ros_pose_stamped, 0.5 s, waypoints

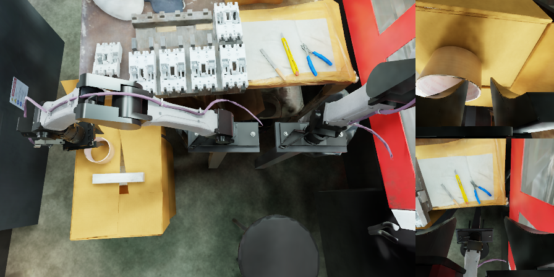R 274 -187 306, 46 0 -89, 0 -100 0, 87. L 3 567 -78, 0 0 -100, 99 12 0, 38. Camera -187 218 795, 22 -3 -98, -1 -100 3
right_pose: {position: {x: 0.2736, y: -0.1867, z: 0.3062}, orientation: {x: 0.972, y: 0.001, z: 0.236, w: 0.002}}
right_gripper: {position: 0.0870}
left_pose: {position: {x: 0.0033, y: 0.5675, z: -0.0783}, orientation: {x: 0.663, y: 0.749, z: 0.000, w: 0.001}}
left_gripper: {position: 0.0380}

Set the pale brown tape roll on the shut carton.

right_pose: {position: {x: 0.2738, y: -0.1867, z: 0.3064}, orientation: {x: 0.972, y: 0.000, z: 0.236, w: 0.002}}
left_pose: {position: {x: 0.0040, y: 0.5645, z: -0.0089}, orientation: {x: 0.663, y: 0.749, z: -0.001, w: 0.004}}
left_gripper: {position: 0.0640}
